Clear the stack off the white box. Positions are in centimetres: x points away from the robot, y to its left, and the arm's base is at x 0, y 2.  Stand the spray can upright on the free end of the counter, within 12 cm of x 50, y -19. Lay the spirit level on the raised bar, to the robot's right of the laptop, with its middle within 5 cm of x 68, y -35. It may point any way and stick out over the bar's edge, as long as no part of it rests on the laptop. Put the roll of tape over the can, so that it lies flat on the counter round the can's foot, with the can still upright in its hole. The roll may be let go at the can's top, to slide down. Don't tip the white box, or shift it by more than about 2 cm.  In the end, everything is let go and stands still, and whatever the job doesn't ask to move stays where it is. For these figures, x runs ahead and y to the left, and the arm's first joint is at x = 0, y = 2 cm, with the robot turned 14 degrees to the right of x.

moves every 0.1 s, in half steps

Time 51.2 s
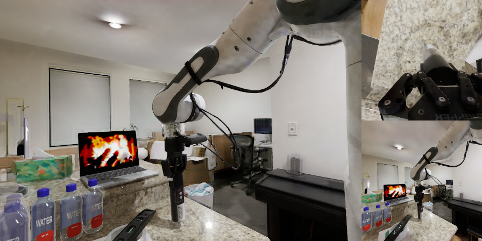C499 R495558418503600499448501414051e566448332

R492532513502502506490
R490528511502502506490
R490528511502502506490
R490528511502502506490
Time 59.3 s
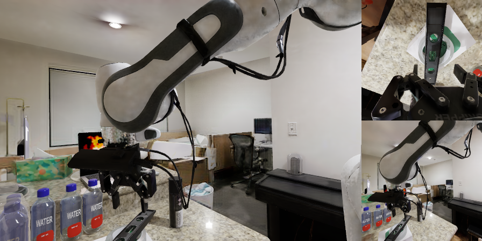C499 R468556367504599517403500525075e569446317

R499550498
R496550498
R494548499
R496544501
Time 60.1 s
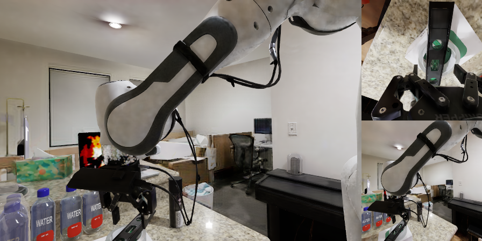C499 R468565366504599517403500525075e566447319

R498528501
R498530501
R498524501
R498518501
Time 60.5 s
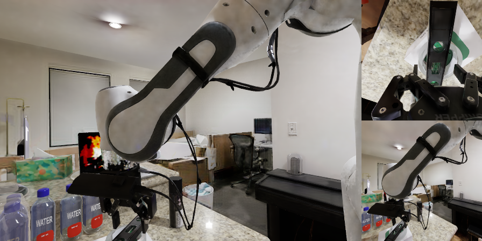C499 R468568366504599517403500525075e565447320

R497512502
R497510502
R497508502
R499506503
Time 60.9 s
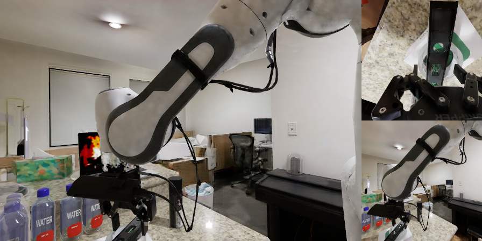C499 R468569366504599516403500525075e564447320

R499504503
hold
hold
hold
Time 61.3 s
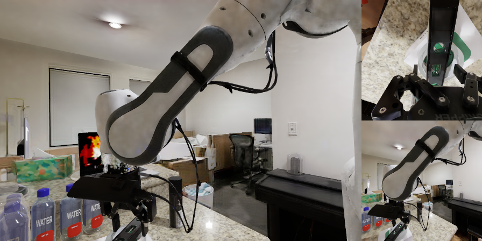C499 R468569366505599516403500525075e563447321

hold
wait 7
R498498501500500500460
R500498500500500500460
R500498500500500500460
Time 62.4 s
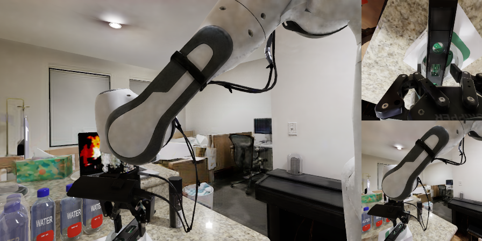C499 R467569366504599516403500525058e563447321

R500500500500500500460
R500500500500500500460
R500500500500500500460
R500500500500500500461
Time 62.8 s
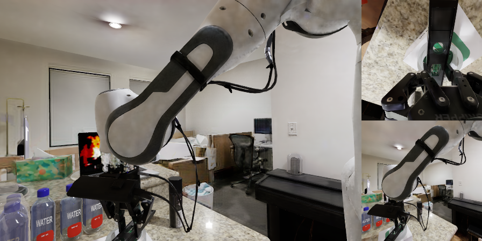C499 R467569366504599516403500525039e563447321

R500500500500500500461
R500500500500500500461
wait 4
R500478500
R500456500
R502422499
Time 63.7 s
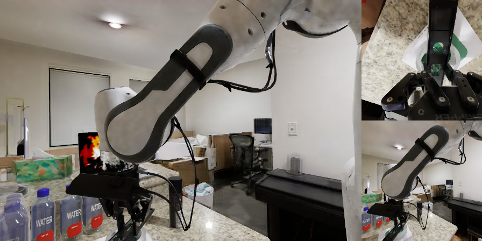C499 R466567367503599517403499526039e564447320

R508394497
R512380492
R514378488
R515414486
